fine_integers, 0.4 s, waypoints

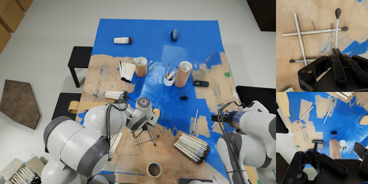R 346 -350 381, 45 -1 -89, -2 100 -2, 88. L 390 42 56, -2 0 -100, 96 27 -2, 6. Camera 43 51 1140, 49 3 -87, 5 -100 0
34647,-34982,38085,-343,26744,-232,8754,38987,4214,5629,-18904,-24849,227,568

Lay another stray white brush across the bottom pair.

34647,-34981,38087,-343,26743,-231,8760,38067,4074,3428,-18036,-25800,49,0
